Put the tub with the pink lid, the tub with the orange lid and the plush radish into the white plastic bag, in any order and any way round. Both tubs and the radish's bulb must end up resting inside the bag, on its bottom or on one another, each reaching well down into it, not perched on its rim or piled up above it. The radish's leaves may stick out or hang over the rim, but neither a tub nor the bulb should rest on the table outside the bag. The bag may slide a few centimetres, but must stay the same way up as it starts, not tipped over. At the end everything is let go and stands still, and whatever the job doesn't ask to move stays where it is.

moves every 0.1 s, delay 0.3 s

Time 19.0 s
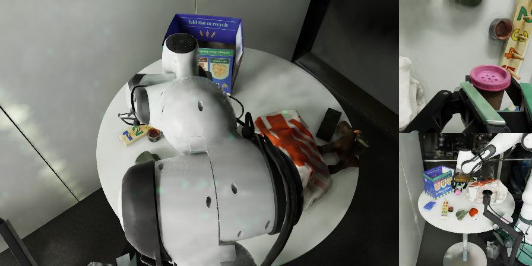C557 R482707400493599516430484570050e500591285

R563483406501518482490
R569496411501517482490
R573505416502516483490
R567516429502514485490
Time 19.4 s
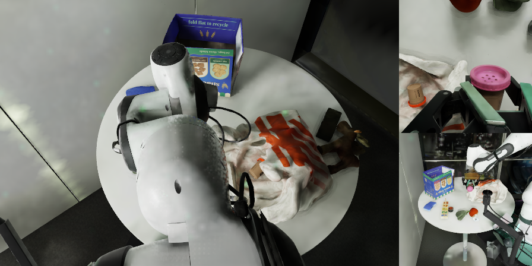C557 R493697377511599513440496580050e496588259

R561524440502512488490
R545525458502509491490
R532524473503506493490
R520516484503504495490
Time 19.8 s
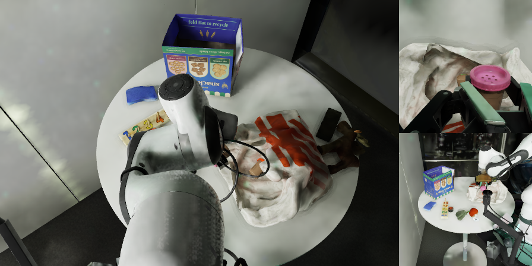C557 R511699357526596510451504587050e491591240

R512509490502503496490
R509503493502503497490
R508500495502503497490
R508500495501503497490
